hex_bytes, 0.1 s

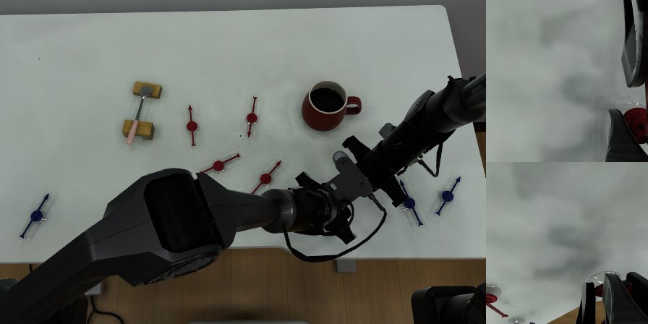R 202 796 241, -36 90 -25, 58 0 -82, 8. L 170 813 217, 40 87 27, 57 0 -82, 24. Camera 855, -1 94 35, 100 1 0

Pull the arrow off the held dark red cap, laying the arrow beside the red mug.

81B7FC7EC800800800FFF7FD7FC80E800800800E22
